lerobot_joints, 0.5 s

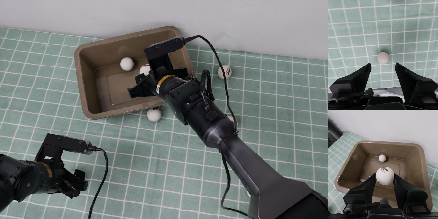R joints 39 125 -102 -1 27 8, 466 78 136, 54 44 -72, 56 -83 -9, 39. L joints -16 73 -33 -4 44 -9, 201 235 79, 15 -4 -99, -8 -100 3, 63. Camera 131 -9 753, 37 6 -93, 13 -99 -1
{"right_j1.pos": 39.4, "right_j2.pos": 125.2, "right_j3.pos": -102.2, "right_j4.pos": -0.6, "right_j5.pos": 26.8, "right_j6.pos": 7.7, "right_grip.pos": 39, "left_j1.pos": -15.9, "left_j2.pos": 73.3, "left_j3.pos": -33.0, "left_j4.pos": -3.5, "left_j5.pos": 44.4, "left_j6.pos": -9.4, "left_grip.pos": 63}

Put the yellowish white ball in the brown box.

{"right_j1.pos": 38.8, "right_j2.pos": 134.4, "right_j3.pos": -114.3, "right_j4.pos": 0.2, "right_j5.pos": 29.5, "right_j6.pos": 6.3, "right_grip.pos": 34, "left_j1.pos": -15.6, "left_j2.pos": 78.9, "left_j3.pos": -28.3, "left_j4.pos": -5.1, "left_j5.pos": 33.6, "left_j6.pos": -7.3, "left_grip.pos": 64}
